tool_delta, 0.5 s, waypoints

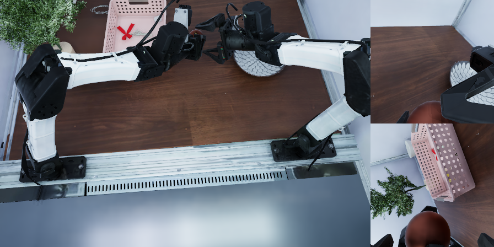R 49 665 566, -85 38 37, 27 90 -33, 84. L 28 669 575, 52 40 75, 85 -31 -42, 46. Camera 843, -1 92 39, 100 1 0

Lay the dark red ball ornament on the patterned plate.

R498493515503500499501 L500500500500500500489
